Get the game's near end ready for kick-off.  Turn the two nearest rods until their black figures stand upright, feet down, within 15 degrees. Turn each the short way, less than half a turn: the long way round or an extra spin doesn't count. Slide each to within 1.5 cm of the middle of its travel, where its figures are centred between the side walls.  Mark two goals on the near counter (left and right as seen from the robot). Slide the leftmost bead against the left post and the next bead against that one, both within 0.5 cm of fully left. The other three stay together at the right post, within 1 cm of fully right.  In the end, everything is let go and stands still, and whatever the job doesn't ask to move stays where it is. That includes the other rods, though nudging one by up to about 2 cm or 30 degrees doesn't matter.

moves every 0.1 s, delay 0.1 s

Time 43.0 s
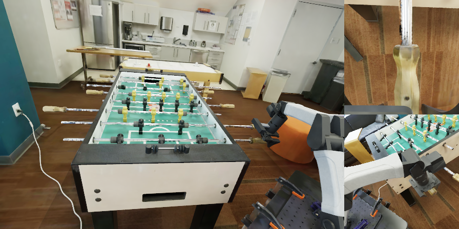C529 R652637439487597519489480597063

R496502507501498498500
R496503507501498498500
R496503507501497498500
R497503507
R498502505
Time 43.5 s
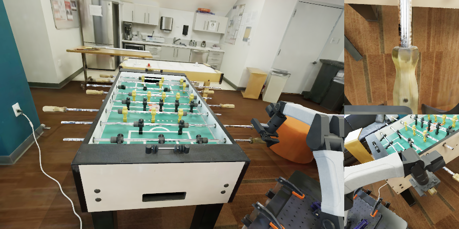C529 R651638440488597519488480597063

R500501503
R500499502
hold
hold
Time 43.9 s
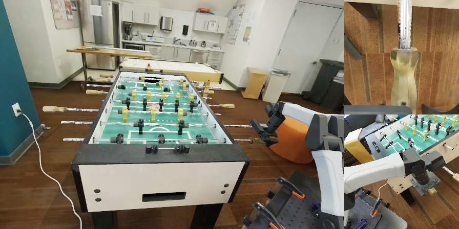C529 R651638441488597519486479597063

hold
hold
hold
R500501500500500500460
R500501500500500500460
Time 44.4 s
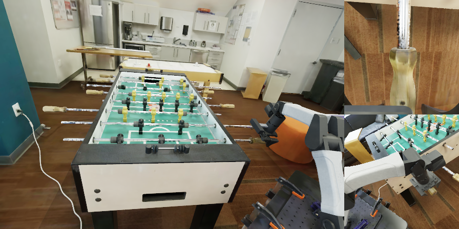C529 R651638441488597519486479597056

R500501499499500500471
R500500501500500500487
R500500501500500500488
R500500501500500500488
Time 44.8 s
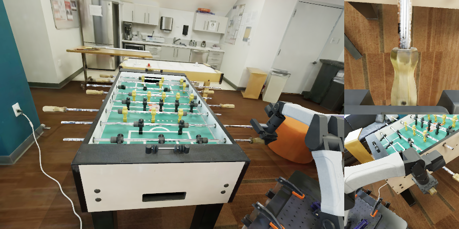C529 R651638440489598519486480597032

R500500501503500501490
R500500501505500501490
R501500501509500502490
R501499501512500503490
R500499501517500504490
R499498502520499506490
